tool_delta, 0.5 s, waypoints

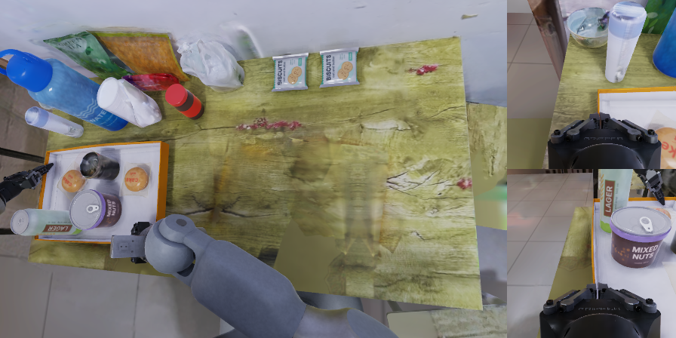R -522 668 -39, -79 61 -1, 0 1 100, 3. L -824 671 177, 0 77 64, 100 -1 0, 3. Camera 719, -27 94 18, 96 28 0

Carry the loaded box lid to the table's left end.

R492503525500501499497 L488486519500501500497
